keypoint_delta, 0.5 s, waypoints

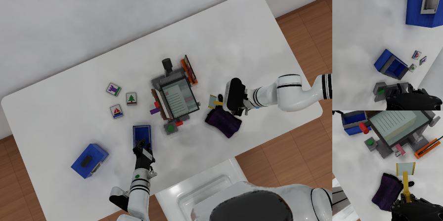R 246 982 135, -19 98 1, 15 1 99, 19. L -68 973 -7, 2 75 67, -64 -50 58, 22. Camera 1087, 1 99 12, 100 -1 0

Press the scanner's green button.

R493535456513502516519504476 L448493529464510487503509491
